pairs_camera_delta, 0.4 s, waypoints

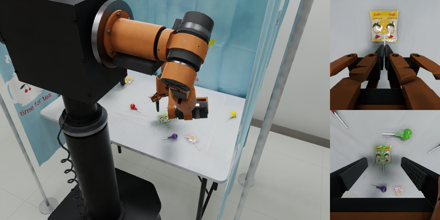R 3 -5 1348, -1 78 63, 94 -20 26, 73. L -246 -160 1605, 6 67 74, 90 28 -32, 2. Camera 902, 1 -78 -63

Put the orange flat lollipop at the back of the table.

R: position x=-3 y=+0 z=-1 rotation rx=-0.5 ry=-0.1 rz=+0.1 | L: position x=+4 y=+5 z=-1 rotation rx=+0.0 ry=+0.3 rz=+0.0 grip=+17
